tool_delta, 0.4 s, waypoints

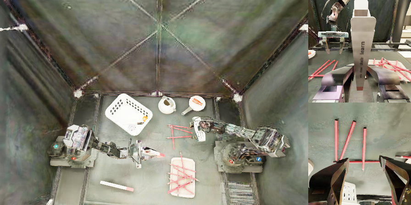R 229 1161 347, -35 94 0, 12 5 -99, 52. L 4 1093 204, 100 4 2, 2 1 -100, 16. Camera 1234, 0 90 44, 100 0 0

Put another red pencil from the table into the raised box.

R508502514495505504501 L500500500500500500485
